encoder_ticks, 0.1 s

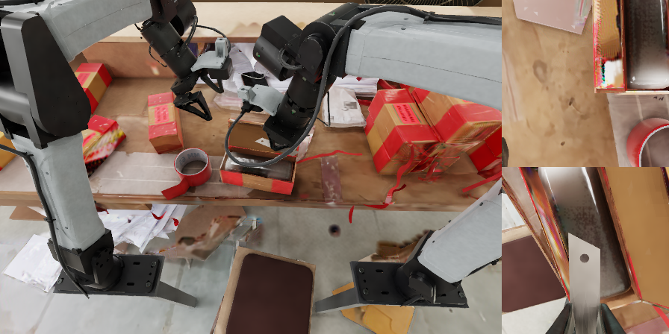R joints 46 97 86 -65 -5 -15, 241 -39 164, 10 23 -97, 88 -47 -2, 16. L joints -17 117 110 -80 30 82, 361 110 172, -10 -49 -87, -98 17 1, 97. Camera -82 1 553, 56 3 -83, 3 -100 -1
2576,3156,3029,1304,1995,1878,16,1851,3381,3303,1142,2384,2976,97

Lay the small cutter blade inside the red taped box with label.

2597,3249,3117,1306,1966,1735,0,1851,3381,3303,1142,2384,2976,98
